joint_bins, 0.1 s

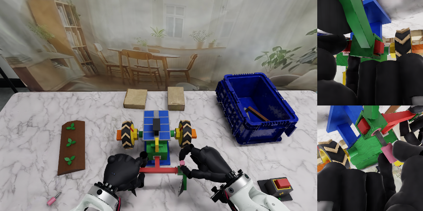R joints -109 -59 75 -102 -37 -26 -11, 361 -81 162, -4 97 -23, -99 -6 -9, 13, tips -9 -147 192, -1 -158 184, -30 -137 94, -13 -136 82, 2 -128 80. L joints 102 -53 -49 -111 66 20 15, 360 35 117, 20 -63 -75, 97 0 26, 13, tips -26 156 181, -17 165 176, -29 139 86, -18 136 76, 1 130 70. Camera 86 -10 715, 68 0 -73, -1 -100 0

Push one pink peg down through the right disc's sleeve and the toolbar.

129 127 127 130 127 127 127 13 128 128 128 128 128 128 128 128 128 128 128 128 128 128 128 128 128 128 128 128 128 128 10 128 128 128 128 128 128 128 128 128 128 128 128 128 128 128
